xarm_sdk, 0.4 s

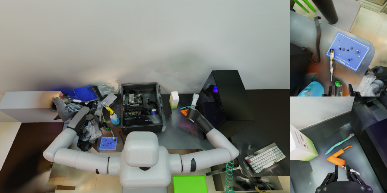R 478 -406 170, 53 -24 -81, -42 -91 0, 18. L 334 343 108, -8 -23 -97, -44 88 -17, 43. Camera -120 5 1346, 53 -1 -85, -2 -100 0
right.set_servo_cartesian([478.0, -405.6, 170.2, -179.9, -35.4, -25.0])
right.set_gripper_position(223)
left.set_servo_cartesian([333.8, 342.5, 107.9, -170.1, -9.7, -155.1])
left.set_gripper_position(524)

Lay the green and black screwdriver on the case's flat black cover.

right.set_servo_cartesian([477.8, -405.5, 170.0, -179.9, -35.4, -25.0])
right.set_gripper_position(216)
left.set_servo_cartesian([352.0, 346.3, 90.6, -170.2, -9.9, -155.2])
left.set_gripper_position(526)
